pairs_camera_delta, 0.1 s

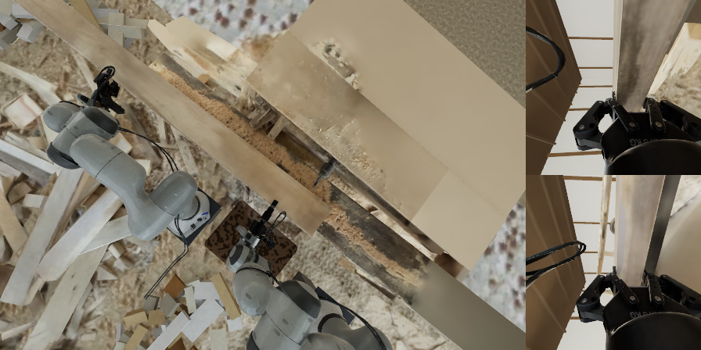R 57 127 1057, 56 -82 13, 1 16 99, 53. L -748 -506 1153, 31 -93 18, -1 18 98, 53. Camera 1094, 0 -14 -99

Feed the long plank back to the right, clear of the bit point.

R: position x=+7 y=+5 z=-6 rotation rx=+0.8 ry=+0.1 rz=+0.4 grip=-40 | L: position x=+9 y=-1 z=-15 rotation rx=+2.0 ry=+0.5 rz=+0.4 grip=-41
